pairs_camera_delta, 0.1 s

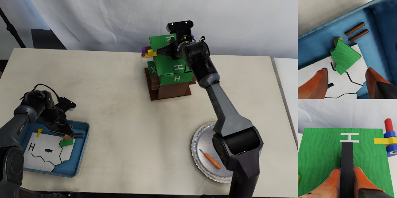R 97 -198 778, -15 -32 94, 98 -14 11, 14. L -339 133 817, 1 60 80, 84 43 -33, 43. Camera 878, 2 -46 -89

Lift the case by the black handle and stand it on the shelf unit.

R: position x=+1 y=-4 z=+3 rotation rx=+0.9 ry=+0.7 rz=-0.3 grip=-14 | L: position x=+0 y=+0 z=+0 grip=+1
